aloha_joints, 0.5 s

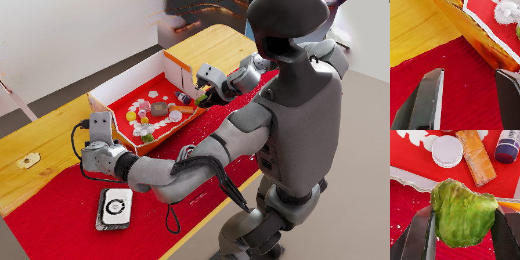R joints -68 -27 60 -30 112 26 -89, 242 31 113, 62 25 -74, 38 -92 2, 29. L joints -11 88 -6 18 -57 15 -53, 289 312 110, 58 -46 -67, -61 -79 2, 31. Camera -285 519 860, 48 -41 -77, -66 -75 0
[-0.188, 1.536, -0.110, 0.310, -0.999, 0.266, -0.925, 0.38, -1.191, -0.469, 1.047, -0.526, 1.960, 0.459, -1.552, 0.35]

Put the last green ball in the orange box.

[-0.179, 1.546, -0.100, 0.317, -0.999, 0.263, -0.926, 0.38, -1.189, -0.468, 1.035, -0.517, 1.961, 0.465, -1.550, 0.00]
